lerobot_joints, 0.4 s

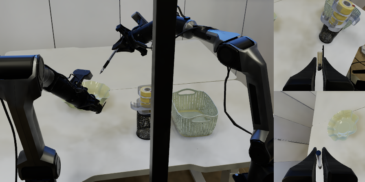R joints 34 112 -107 30 37 24, 422 73 316, 48 71 -52, 15 -65 -75, 7. L joints -5 77 -38 -60 43 81, 274 155 162, 34 -64 -69, -74 -64 22, 10. Camera -709 145 737, 88 -11 -47, -12 -99 0
{"right_j1.pos": 33.9, "right_j2.pos": 112.0, "right_j3.pos": -106.6, "right_j4.pos": 30.4, "right_j5.pos": 37.4, "right_j6.pos": 24.3, "right_grip.pos": 7, "left_j1.pos": -5.3, "left_j2.pos": 76.5, "left_j3.pos": -38.2, "left_j4.pos": -59.7, "left_j5.pos": 43.2, "left_j6.pos": 80.5, "left_grip.pos": 10}

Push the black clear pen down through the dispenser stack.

{"right_j1.pos": 36.7, "right_j2.pos": 98.2, "right_j3.pos": -87.5, "right_j4.pos": 18.5, "right_j5.pos": 26.5, "right_j6.pos": 17.7, "right_grip.pos": 0, "left_j1.pos": -5.3, "left_j2.pos": 87.6, "left_j3.pos": -53.2, "left_j4.pos": -49.7, "left_j5.pos": 45.2, "left_j6.pos": 68.8, "left_grip.pos": 0}
